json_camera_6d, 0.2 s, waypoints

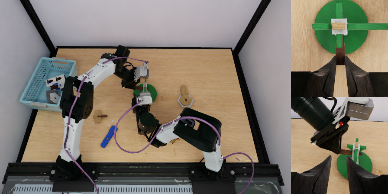R -34 -10 937, -15 -89 42, 98 -10 14, 27. L -55 -55 1049, 62 39 68, -3 88 -47, 15. Camera 963, 1 -50 -87
{"right": {"position": [-0.034, -0.010, 0.937], "rotation": [0.086, -0.437, -0.895, 0.985, -0.099, 0.143], "gripper": 0.027}, "left": {"position": [-0.055, -0.055, 1.049], "rotation": [0.781, -0.274, -0.561, -0.031, 0.880, -0.474], "gripper": 0.015}}

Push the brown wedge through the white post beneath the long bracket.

{"right": {"position": [0.024, -0.021, 0.955], "rotation": [0.033, -0.511, -0.859, 0.999, -0.016, 0.048], "gripper": 0.035}, "left": {"position": [-0.068, -0.052, 1.047], "rotation": [0.785, -0.292, -0.546, -0.010, 0.875, -0.483], "gripper": 0.028}}
